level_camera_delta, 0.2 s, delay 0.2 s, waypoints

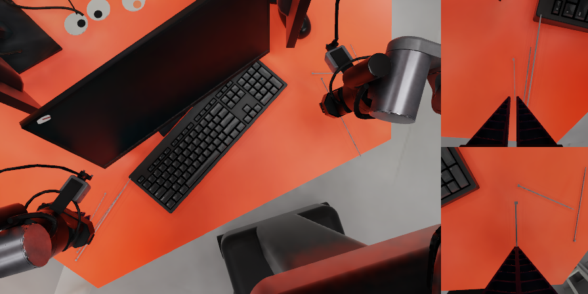R 266 800 185, -7 99 15, 91 0 42, 2. L -314 809 -75, 9 98 16, 88 0 -47, 12. Camera 866, 0 99 10, 100 0 0

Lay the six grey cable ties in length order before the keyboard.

R468500456501448500498 L500500500500500500499
